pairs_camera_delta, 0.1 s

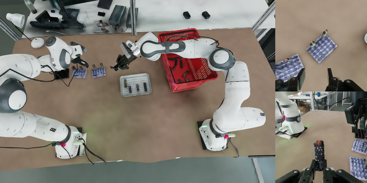R -158 -170 1094, -77 56 31, -44 -82 38, 19. L -406 -204 1154, 20 21 96, 87 42 -27, 48. Camera 1166, -1 -41 -91

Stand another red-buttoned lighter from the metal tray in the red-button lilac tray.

R: position x=-2 y=+0 z=+1 rotation rx=+0.3 ry=-0.1 rz=-0.2 grip=-19 | L: position x=+73 y=+15 z=-63 rotation rx=+6.8 ry=+9.7 rz=+9.8
